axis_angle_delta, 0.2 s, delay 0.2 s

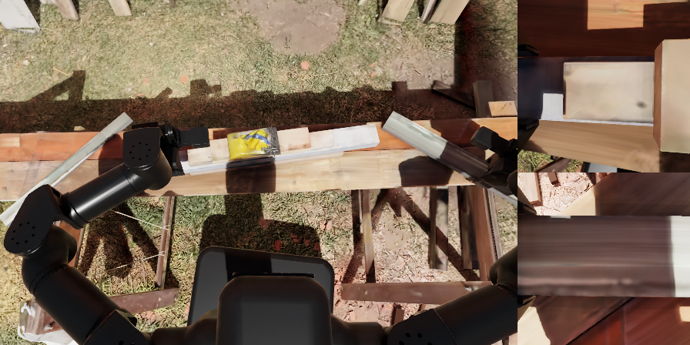R 403 -679 30, 1 1 -100, 80 -60 0, 68. L 458 263 59, 1 0 -100, -99 -12 -1, 63. Camera 158 13 1015, 26 -1 -97, -2 -100 0

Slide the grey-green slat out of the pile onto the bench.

right position: 0.2 0.3 -0.7; rotation: 0.09 -0.09 -0.99 5.8; gripper: 2.7
left position: -0.2 0.0 -0.6; rotation: 0.62 0.78 -0.08 0.4; gripper: 2.2
